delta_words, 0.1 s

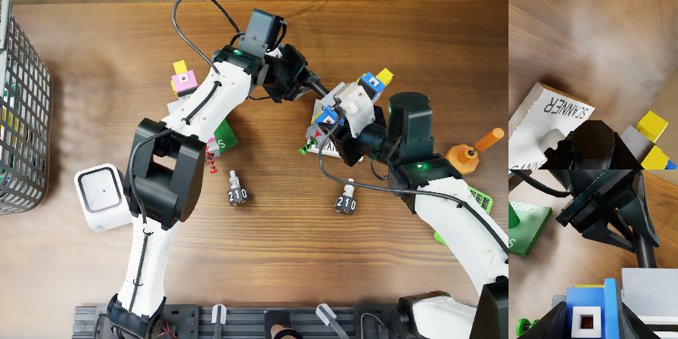R 138 755 337, -57 56 60, 72 0 69, 34. L 110 809 454, 72 67 21, 52 -71 48, 20. Camera 906, -1 95 30, 100 1 0

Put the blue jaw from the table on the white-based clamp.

R left 1 down 2 cw 1 close 15 L close 7
